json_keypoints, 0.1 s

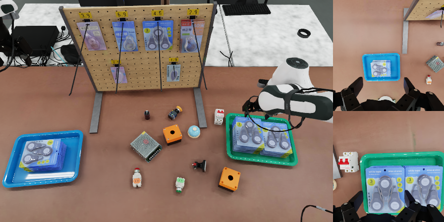R 522 -417 160, 1 1 -100, -13 -99 -1, 89. L 530 514 482, -5 3 -100, 4 -100 -3, 89. Camera -4 -2 1010, 55 0 -84, 0 -100 0
{"right": {"points": [520.9, -418.0, 279.7, 529.3, -362.7, 160.2, 514.9, -471.2, 159.2]}, "left": {"points": [536.6, 510.4, 601.5, 532.6, 459.7, 479.9, 527.9, 568.4, 483.5]}}

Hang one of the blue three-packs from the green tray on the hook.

{"right": {"points": [525.6, -416.7, 233.4, 532.9, -361.8, 113.7, 518.6, -470.3, 113.1]}}
